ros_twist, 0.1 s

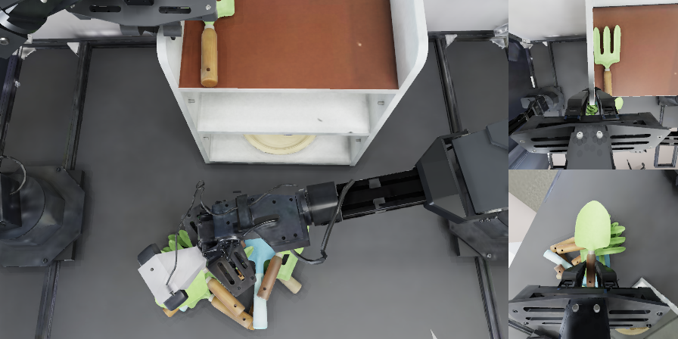R -101 84 102, -15 19 -97, 81 58 -1, 19. L 152 119 397, 34 1 -94, -3 -100 -2, 11. Camera -160 3 791, 31 2 -95, -1 -100 -2

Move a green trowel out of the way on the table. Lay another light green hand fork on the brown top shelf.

right_twist: {linear: {x: 0.000, y: 0.000, z: 0.000}, angular: {x: 0.00, y: 0.00, z: 0.00}}
right_gripper: {position: 0.000}
left_twist: {linear: {x: 0.000, y: 0.000, z: 0.000}, angular: {x: 0.00, y: 0.00, z: 0.00}}
left_gripper: {position: 0.000}
